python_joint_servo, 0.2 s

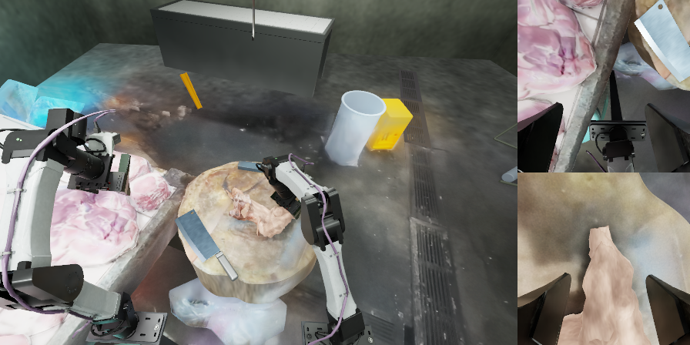R joints 25 136 119 -80 29 74, 409 -181 48, 12 -48 -87, -75 -61 24, 80. L joints 11 85 110 -88 4 10, 270 356 304, 47 1 -88, 0 -100 -1, 87. Camera -126 -62 825, 69 1 -73, 5 -100 2
right.servo_j([0.429, 2.373, 2.080, -1.389, 0.509, 1.292])
right.gripper.move(0.080)
left.servo_j([0.185, 1.479, 1.924, -1.530, 0.075, 0.177])
left.gripper.move(0.087)

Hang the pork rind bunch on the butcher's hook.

right.servo_j([0.437, 2.384, 2.032, -1.381, 0.486, 1.278])
right.gripper.move(0.069)
